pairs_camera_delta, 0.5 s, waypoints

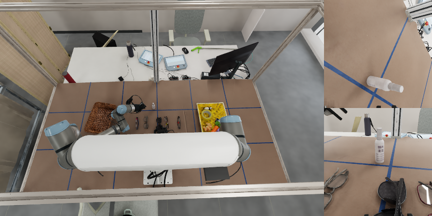R -29 198 1648, -21 -59 78, 97 -20 11, 58. L -177 -11 1598, 56 -7 83, 57 -69 -44, 18. Camera 1585, 1 -45 -89

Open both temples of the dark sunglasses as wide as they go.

R: position x=-39 y=-100 z=-43 rotation rx=+8.0 ry=+9.9 rz=-26.0 grip=-41 | L: position x=+0 y=+0 z=+0 grip=-1
